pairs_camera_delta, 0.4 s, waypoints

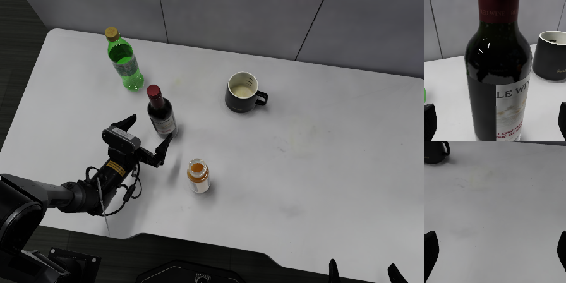R 277 237 593, 8 -64 76, 100 7 -4, 99. L -153 -31 802, 46 -69 55, 87 46 -17, 99. Camera 864, 0 -33 -94

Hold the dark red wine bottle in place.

L: position x=+27 y=-37 z=+32 rotation rx=-0.8 ry=-0.4 rz=+0.2
